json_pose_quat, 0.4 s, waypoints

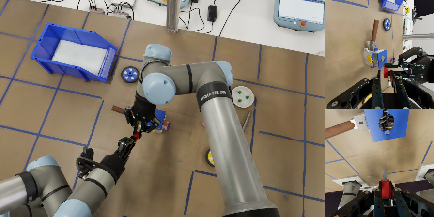R 381 -4 223, -64 12 -76, -22 -97 4, 20. L 345 6 240, 74 -19 -64, 63 -11 77, 25. Camera 256 -122 972, 30 7 -95, 22 -98 0
{"right": {"position": [0.381, -0.004, 0.223], "rotation": [0.021, -0.932, 0.112, 0.344], "gripper": 0.020}, "left": {"position": [0.345, 0.006, 0.240], "rotation": [0.340, 0.701, 0.574, 0.252], "gripper": 0.025}}

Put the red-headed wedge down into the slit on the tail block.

{"right": {"gripper": 0.000}, "left": {"position": [0.350, 0.004, 0.237], "rotation": [0.341, 0.700, 0.575, 0.252]}}
